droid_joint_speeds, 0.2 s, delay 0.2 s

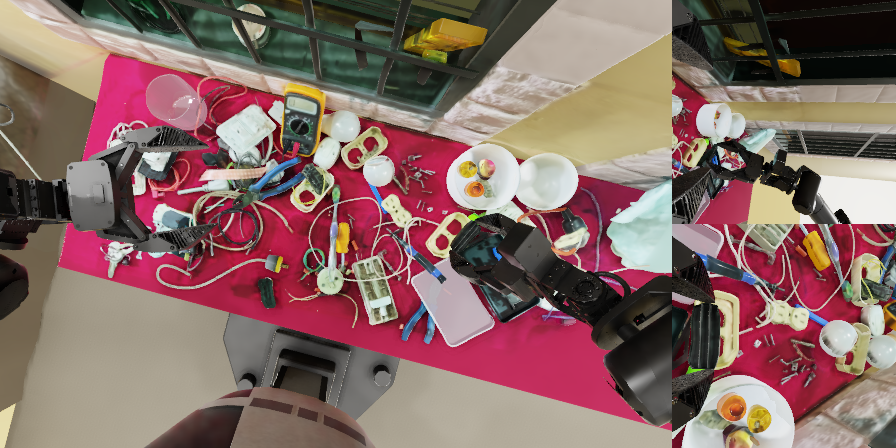R joints -63 -78 97 -122 -48 31 15, 338 -224 70, 21 44 -87, 91 -42 1, 67. L joints 39 41 23 -130 39 5 -57, 314 161 301, 37 -92 -10, -93 -37 1, 92. Camera 307 1 760, -1 2 -100, 25 -97 -2

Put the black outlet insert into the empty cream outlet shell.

[0.09, 0.16, 0.04, 0.16, 0.02, -0.08, -0.08, 0.71, 0.00, 0.00, 0.00, 0.00, 0.00, 0.00, 0.00, 0.00]
